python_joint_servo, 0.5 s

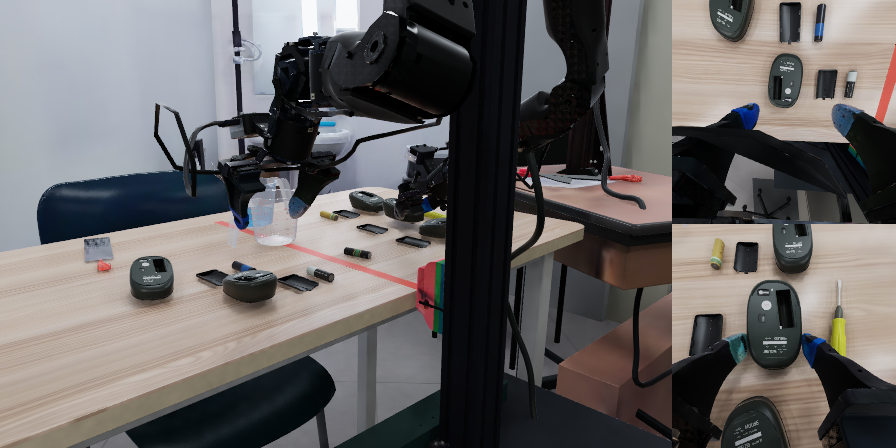R joints 1 22 -6 59 23 -2 -7, 334 -262 29, 77 -9 -63, -10 -99 3, 57. L joints 27 -25 5 121 -20 18 65, 189 188 113, 40 1 -92, 3 -100 0, 79. Camera -405 620 289, 71 -66 -24, -68 -73 0
right.servo_j([0.010, 0.383, -0.105, 1.029, 0.406, -0.032, -0.116])
right.gripper.move(0.057)
left.servo_j([0.463, -0.439, 0.086, 2.117, -0.354, 0.310, 1.141])
left.gripper.move(0.079)

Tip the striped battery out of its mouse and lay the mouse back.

right.servo_j([0.038, 0.367, -0.098, 0.959, 0.420, -0.008, -0.067])
right.gripper.move(0.079)
